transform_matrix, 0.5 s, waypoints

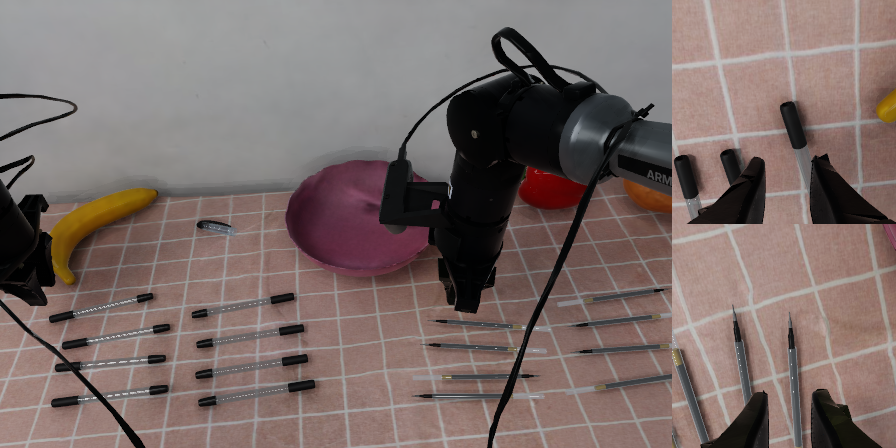R 394 -76 79, 6 5 -100, 98 -19 5, 18. L 426 395 70, 2 1 -100, 100 -6 2, 20. Camera 22 23 557, 70 4 -71, -1 -100 -7
right matrix: 0.189 0.981 0.055 0.394 0.980 -0.191 0.046 -0.076 0.055 0.045 -0.997 0.079; gripper: 0.018
left matrix: 0.055 0.998 0.019 0.426 0.998 -0.055 0.007 0.395 0.008 0.019 -1.000 0.070; gripper: 0.020

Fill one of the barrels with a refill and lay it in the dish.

right matrix: 0.151 0.988 0.035 0.396 0.988 -0.152 0.021 -0.076 0.026 0.032 -0.999 0.071
left matrix: -0.264 0.964 0.019 0.428 0.965 0.264 0.008 0.393 0.003 0.020 -1.000 0.070
